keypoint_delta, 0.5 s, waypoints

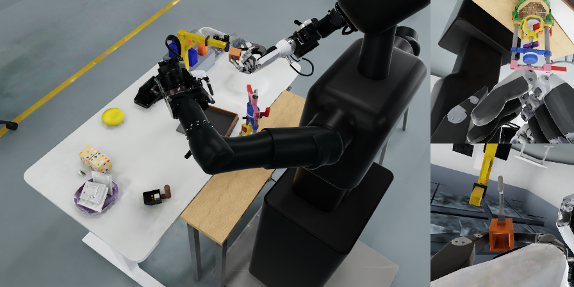R 63 704 921, -94 -2 33, -32 30 -90, 25, tips -15 121 192, -16 173 200, -26 128 150, -48 134 143, -69 139 137. L -5 782 805, 75 66 -2, -10 13 99, 35, tips 58 127 192, 60 185 201, 60 135 146, 80 139 136, 101 145 128. Camera 1143, 0 78 62, 100 0 0

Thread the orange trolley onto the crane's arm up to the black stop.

R503502516498517490512495534t500500500 L500500500500501505501499495t500500500i500500500
